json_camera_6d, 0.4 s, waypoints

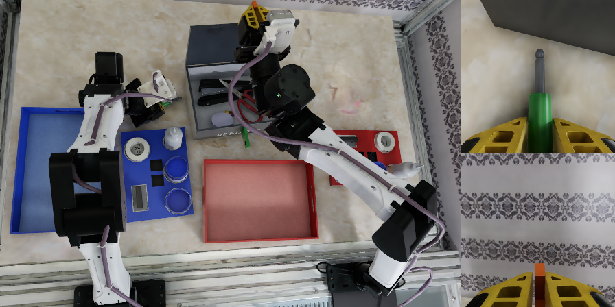R 45 -266 626, -16 -98 7, 96 -14 22, 7. L -188 -127 873, 41 -8 91, 44 89 -12, 15. Camera 860, 19 -21 -96
{"right": {"position": [0.045, -0.266, 0.626], "rotation": [0.206, -0.107, -0.973, 0.965, -0.144, 0.220], "gripper": 0.007}, "left": {"position": [-0.188, -0.127, 0.873], "rotation": [0.797, -0.447, -0.406, 0.439, 0.891, -0.119], "gripper": 0.015}}

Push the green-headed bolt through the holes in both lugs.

{"right": {"position": [0.053, -0.190, 0.630], "rotation": [0.162, -0.317, -0.935, 0.966, -0.144, 0.216], "gripper": 0.003}, "left": {"position": [-0.183, -0.135, 0.845], "rotation": [0.797, -0.446, -0.407, 0.440, 0.891, -0.114], "gripper": 0.000}}
